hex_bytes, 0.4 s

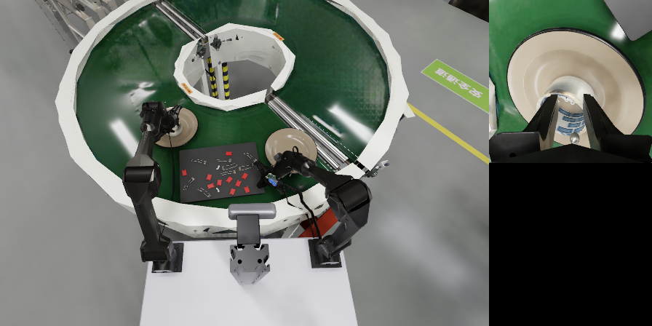R 61 968 396, -45 89 -4, -65 -29 70, 0. L -307 903 643, 1 94 35, -53 30 -79, 25. Camera 997, 0 89 46, 100 0 0

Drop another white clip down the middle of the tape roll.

800800800800800800FFFD319DD6D46D093BA32B36
